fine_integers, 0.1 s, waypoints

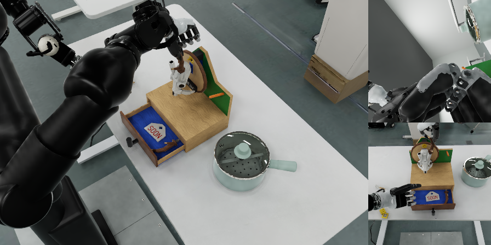R 501 1 310, -13 5 -99, 69 72 -5, 12, tips -66 138 177, -68 167 194, -65 125 143, -84 131 130, -103 137 119. L 341 52 222, 53 -83 17, 43 9 -90, 24, tips 38 115 195, 41 172 209, 45 124 154, 66 127 145, 87 134 139. Camera 105 -620 998, 32 50 -81, 84 -55 0
50125,110,31041,-11194,-27850,23,1154,-6612,13802,17653,-6799,16697,19433,-6540,12511,14273,-8374,13090,13040,-10254,13725,11945,34126,5170,22218,-1152,16520,-17371,2371,3815,11465,19457,4148,17212,20927,4543,12406,15445,6615,12708,14534,8675,13387,13912

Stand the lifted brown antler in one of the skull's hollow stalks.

50134,165,30721,-11148,-27825,20,0,-6613,13796,17657,-6800,16678,19430,-6540,12511,14272,-8374,13090,13040,-10252,13724,11941,34187,5224,22262,-1063,16469,-17297,3048,3817,11497,19453,4153,17127,20919,4543,12406,15445,6615,12708,14534,8674,13387,13911
